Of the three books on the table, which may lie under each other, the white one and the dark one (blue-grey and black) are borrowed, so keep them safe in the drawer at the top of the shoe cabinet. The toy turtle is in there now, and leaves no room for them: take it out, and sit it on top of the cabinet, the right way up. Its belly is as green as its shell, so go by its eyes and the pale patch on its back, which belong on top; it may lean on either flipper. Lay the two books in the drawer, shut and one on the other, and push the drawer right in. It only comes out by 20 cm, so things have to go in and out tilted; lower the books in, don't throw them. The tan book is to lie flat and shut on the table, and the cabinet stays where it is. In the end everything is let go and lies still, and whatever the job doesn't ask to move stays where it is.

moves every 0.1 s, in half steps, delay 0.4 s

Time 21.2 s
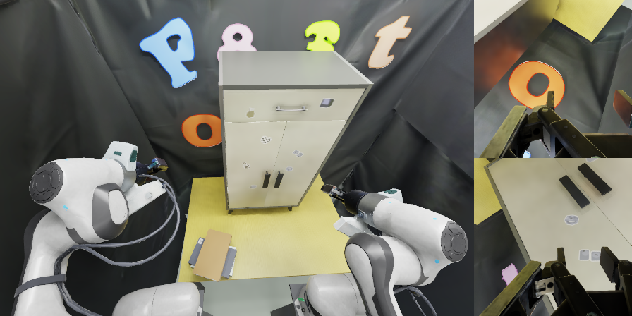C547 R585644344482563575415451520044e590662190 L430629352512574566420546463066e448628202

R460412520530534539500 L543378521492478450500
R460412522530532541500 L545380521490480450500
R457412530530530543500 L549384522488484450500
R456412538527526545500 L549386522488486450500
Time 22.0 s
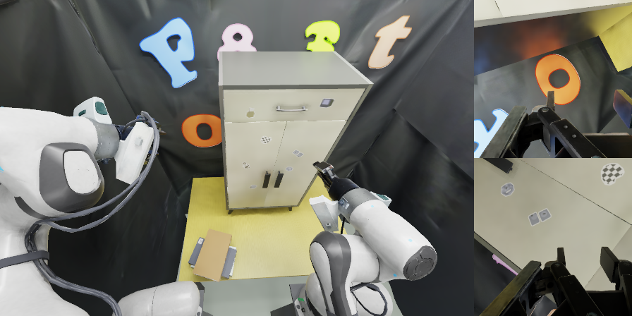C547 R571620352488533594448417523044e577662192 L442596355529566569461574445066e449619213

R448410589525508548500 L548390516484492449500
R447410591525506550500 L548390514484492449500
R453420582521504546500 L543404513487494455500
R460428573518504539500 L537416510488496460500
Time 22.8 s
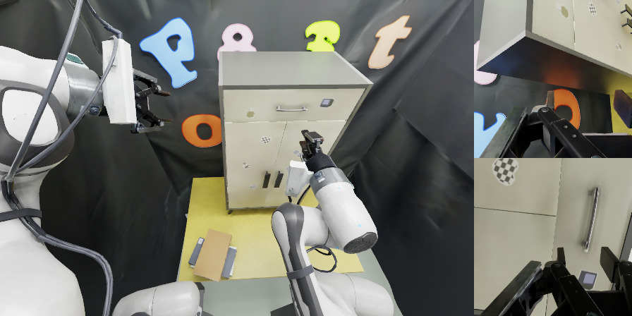C547 R555597370493501600493400500044e567642204 L456566359551554566509574433066e445610228

R500484500503502507500 L511486496497504493500
R500486500503502507500 L511486496499504494500
R500488500 L509488497
R502492500 L506492499
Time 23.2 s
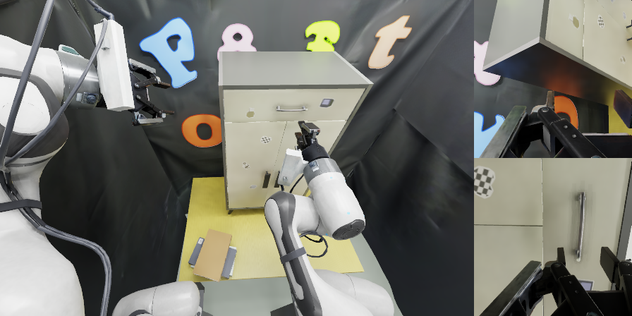C547 R554594374493499600498400499044e566636208 L457563360553553566513572432066e445609231

R502496500 L504496501
hold
hold
hold
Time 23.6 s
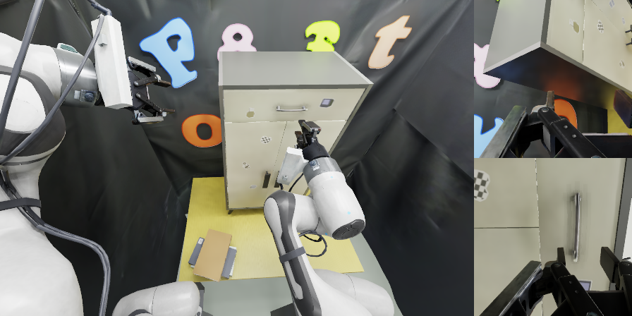C547 R553593374494498600500400498044e565636209 L458562359555552565513572431066e445608231

hold
hold
R497498518
R496496540
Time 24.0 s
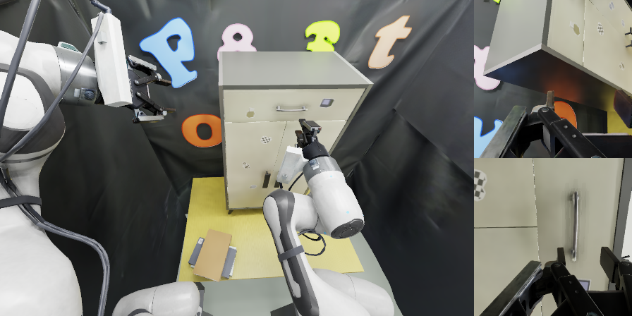C547 R554592374494497600501400497044e564635210 L458561360556552565513571431066e444608232

R491494569
R490494592
R491492598
R493492596
R493490586499496496500
R491490571499496494500
R489492557499496492500
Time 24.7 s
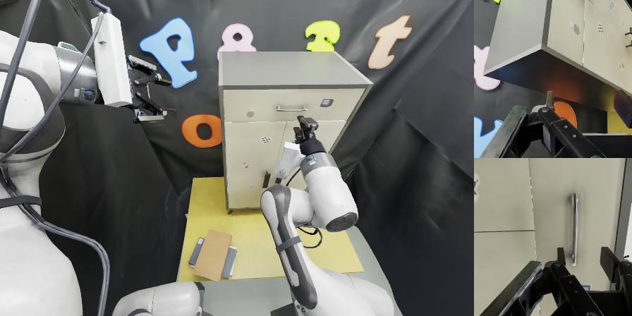C547 R553592379495496600502400496044e565630214 L458561360556552565513571431066e444608232

R487494547499496492500
R486494538499496492500
R487496534500498490500
R487496532500498490500
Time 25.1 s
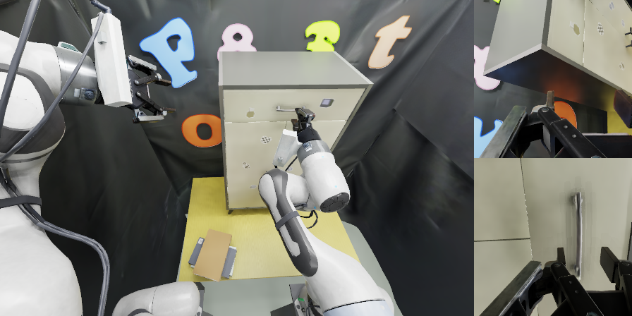C547 R553591390495497600504400497044e567621224 L458561360556552565513571431066e444608232

R489498533500498490500
R493498535500498490500
R493498529500498490500
R494498525500498490500
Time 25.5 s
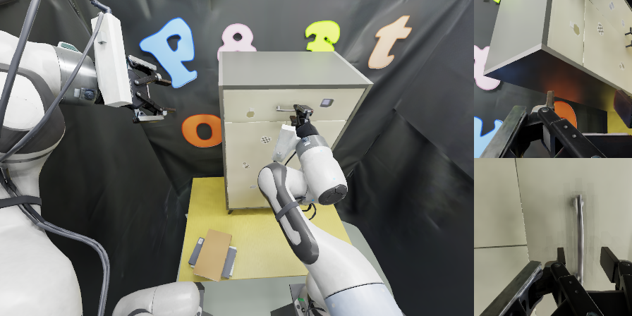C547 R553591394495497600505400497044e568618228 L458561360556552565513571431066e444608232

R493498521500498490500
R493496517500498488500
R494496515502498488500
R496498514501498492500
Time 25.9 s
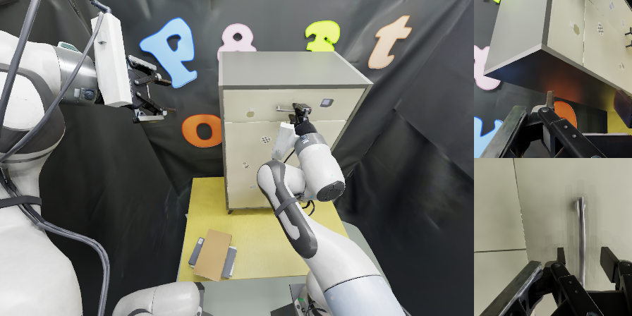C547 R552591396494497600505400498044e568616231 L458561360556552565513571431066e444608232

R498500510
R499502506
R498500500
R497498495
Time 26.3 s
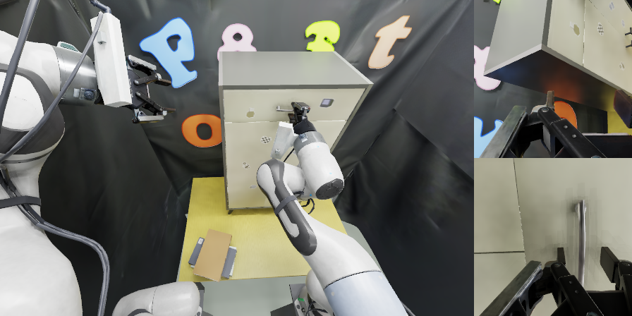C547 R552590397494497600502400497044e568616232 L458561360556552565513571431066e444608232

R495500493
R495500493
R497502495
hold
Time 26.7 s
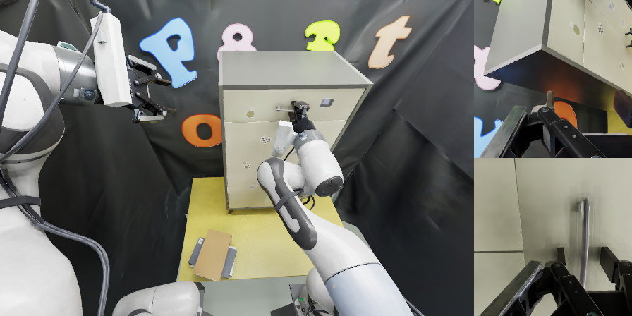C547 R552590399494497600500400497044e569614234 L458561360556552565513571431066e444608232

R502504498
R504504499
R504504499
R504504499
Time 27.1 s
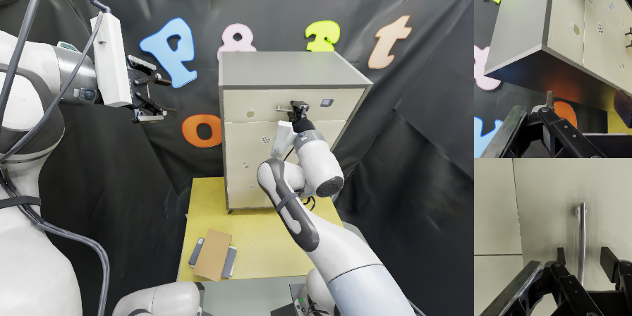C547 R551590399493497600501400497044e570614233 L458561360556552565513571431066e444608232

R502504498498502500460
R502504498500502500460
R503502496500502500460
R503502496500502500472
R503500494500502500486
R501496494500502500491
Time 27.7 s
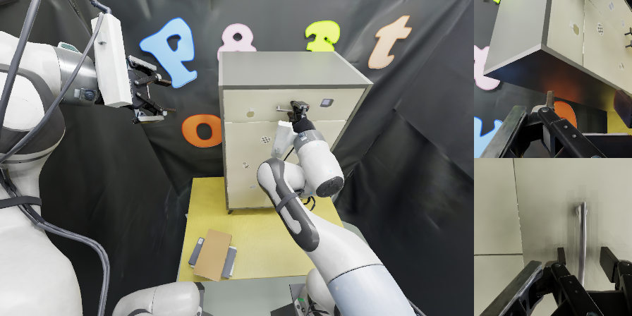C547 R551590399493497600501400497036e570614233 L458561360556552565513571431066e444608232

R503498466500502500491
R505498440500502500491
R508498410
R509500386
